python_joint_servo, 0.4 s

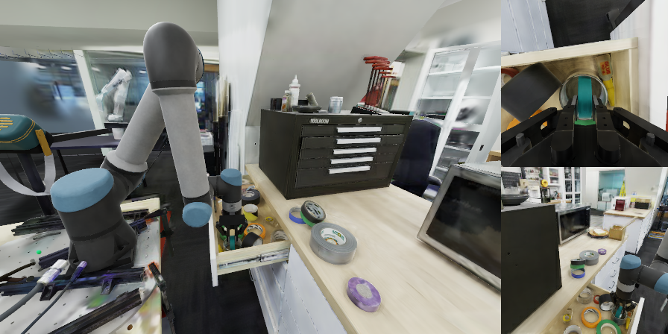R joints -199 -56 141 -175 -90 91, 395 7 -80, -1 0 -100, -94 34 1, 19. Camera 194 -533 462, 43 83 -36, 89 -45 2
arm.servo_j([-3.471, -0.976, 2.457, -3.048, -1.570, 1.590])
arm.gripper.move(0.019)

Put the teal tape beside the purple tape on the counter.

arm.servo_j([-3.473, -1.182, 2.463, -2.848, -1.570, 1.588])
arm.gripper.move(0.000)
